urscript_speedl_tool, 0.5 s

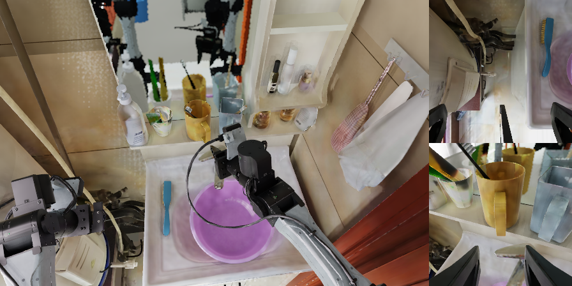R 18 587 444, -45 32 83, 88 3 47, 43. L -334 649 263, -5 88 47, 99 -2 15, 98. Camera 958, 0 79 61, 100 0 0

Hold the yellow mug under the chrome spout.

speedl(in_tool([0.003, -0.002, 0.003, 0.01, 0.00, 0.00]), a=5) # right
rq_move(142) # right
speedl(in_tool([0.000, 0.000, 0.000, 0.00, 0.00, 0.00]), a=5) # left
rq_move(0) # left
